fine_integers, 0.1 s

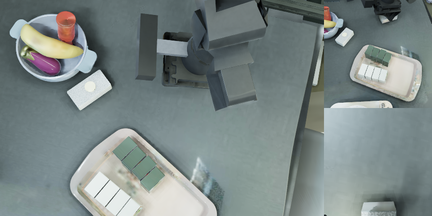R -132 -247 22, 24 -2 -97, 23 -97 8, 33. L -38 136 231, -8 -73 -68, -99 11 0, 74. Camera -117 12 700, 7 -26 -96, -97 -26 0
-13207,-24734,2236,30453,3680,3660,3266,-3850,13583,23107,16270,-18197,7098,7400

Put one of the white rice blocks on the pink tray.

-13934,-22397,7251,31060,4870,3362,0,-3849,13591,23090,16273,-18201,7094,7400
